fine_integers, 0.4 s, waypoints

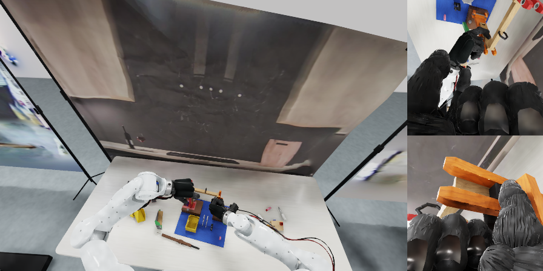R 479 -109 214, 81 -18 -56, -23 -97 -2, 18, tips -2 -125 182, -7 -162 181, -4 -125 121, 9 -127 110, 20 -126 101. L 362 34 421, -31 -28 -91, 62 -79 3, 25, tips 2 123 185, -2 166 184, 1 125 124, 13 124 111, 23 124 101. Camera -57 -39 1274, 71 3 -71, 5 -100 1
47896,-10938,21353,26802,-3267,14228,1757,-150,-12492,18196,-715,-16151,18074,-378,-12494,12062,877,-12741,11050,1987,-12564,10055,36201,3419,42084,27604,9410,-5788,2507,248,12267,18528,-235,16555,18379,113,12453,12396,1285,12444,11106,2328,12372,10109

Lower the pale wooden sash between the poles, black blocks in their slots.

47840,-10866,21234,26793,-3225,14157,3338,-619,-12104,18408,-997,-16621,18313,-379,-12494,12062,877,-12741,11049,1981,-12564,10045,36606,5536,39985,27827,9805,-5323,1751,452,12483,18409,-105,16324,18258,116,12453,12399,1285,12444,11106,2332,12371,10115
